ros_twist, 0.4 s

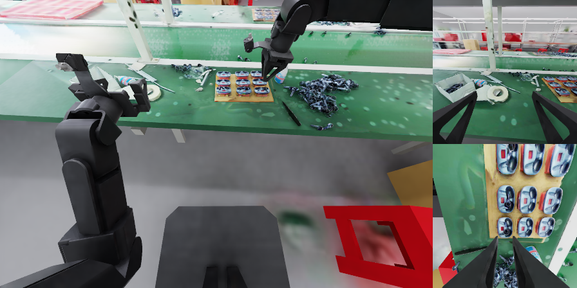R 657 -144 77, 1 12 -99, 100 1 1, 25. L 530 264 142, 100 -1 -8, -1 -100 0, 99. Base. Camera 217 27 368, 50 0 -87, 0 -100 0

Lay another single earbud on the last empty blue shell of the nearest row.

right_twist: {linear: {x: -0.094, y: 0.039, z: 0.091}, angular: {x: 0.46, y: -0.02, z: -0.44}}
right_gripper: {position: 0.026}
left_twist: {linear: {x: 0.000, y: 0.000, z: 0.000}, angular: {x: 0.00, y: 0.00, z: 0.00}}
left_gripper: {position: 0.098}
cmd_vel: {linear: {x: 0.000, y: 0.000}, angular: {z: -0.004}}
